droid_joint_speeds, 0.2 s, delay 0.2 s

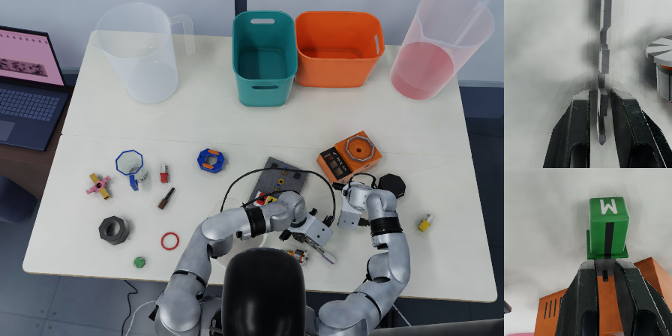R joints -55 -52 29 28 -85 -62 39, 363 -235 18, 42 -6 -91, 15 99 0, 11. L joints -82 0 -72 33 -6 29 -67, 232 -114 12, -20 -28 -94, -82 57 0, 13. Camera -16 21 990, 41 1 -91, 5 -100 1

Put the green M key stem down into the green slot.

[0.00, 0.00, 0.00, 0.00, 0.01, 0.00, 0.00, 1.00, -0.23, 0.37, 0.16, -0.64, -0.09, 0.37, -0.16, 0.83]
